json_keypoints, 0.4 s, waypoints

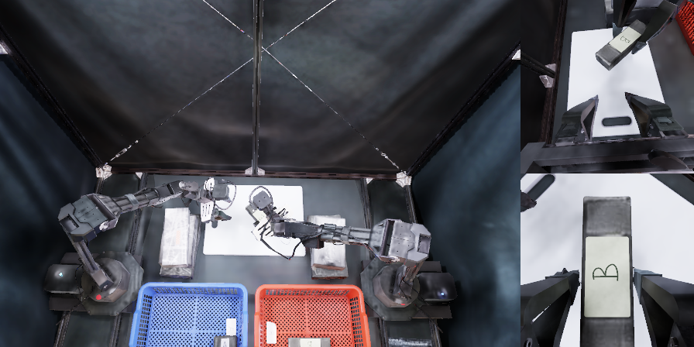R 213 -32 86, 40 36 -84, 65 -76 -1, 41. L 253 90 74, -1 -70 -72, -100 1 1, 52. Camera -211 -1 1255, 46 -2 -89, 1 -100 3
{"right": {"points": [164.2, -74.9, 187.3, 192.8, -8.6, 86.6, 232.5, -55.1, 85.9]}, "left": {"points": [254.8, 173.9, 159.8, 217.2, 90.7, 74.1, 288.8, 90.2, 73.1]}}

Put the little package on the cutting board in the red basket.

{"right": {"points": [48.2, -155.5, 254.5, 68.4, -93.9, 153.1, 86.1, -103.2, 152.9]}, "left": {"points": [254.7, 174.0, 159.7, 216.7, 90.7, 74.0, 289.1, 90.2, 73.0]}}
